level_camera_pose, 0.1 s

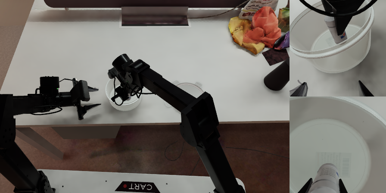R -58 744 439, -19 95 24, 77 -1 64, 31. L -188 737 413, 84 43 32, 24 24 -94, 61. Camera 793, 2 87 49, 100 -2 0
R485686360481595524577499564031 L453684353584543532524524406061

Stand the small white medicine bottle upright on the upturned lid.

R485683360481595524577499564021 L453684353584543532524524406060
